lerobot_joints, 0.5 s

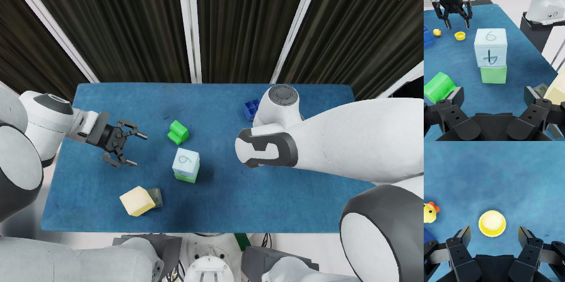R joints 10 12 6 -146 -3 158 74, 432 -116 59, -1 0 -100, -99 16 1, 67. L joints 10 7 21 -145 -44 104 114, 333 274 141, -11 -81 -57, -99 14 0, 85. Camera 113 16 870, 36 4 -93, 11 -99 0
{"right_j1.pos": 10.3, "right_j2.pos": 11.8, "right_j3.pos": 6.4, "right_j4.pos": -146.1, "right_j5.pos": -3.4, "right_j6.pos": 157.6, "right_j7.pos": 73.7, "right_grip.pos": 79, "left_j1.pos": 9.5, "left_j2.pos": 7.0, "left_j3.pos": 20.8, "left_j4.pos": -144.9, "left_j5.pos": -43.6, "left_j6.pos": 103.7, "left_j7.pos": 113.8, "left_grip.pos": 100}

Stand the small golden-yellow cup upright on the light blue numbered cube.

{"right_j1.pos": 10.4, "right_j2.pos": 12.1, "right_j3.pos": 5.9, "right_j4.pos": -145.9, "right_j5.pos": -3.6, "right_j6.pos": 158.0, "right_j7.pos": 72.4, "right_grip.pos": 80, "left_j1.pos": 9.8, "left_j2.pos": 7.0, "left_j3.pos": 20.4, "left_j4.pos": -144.8, "left_j5.pos": -43.5, "left_j6.pos": 103.7, "left_j7.pos": 113.6, "left_grip.pos": 99}
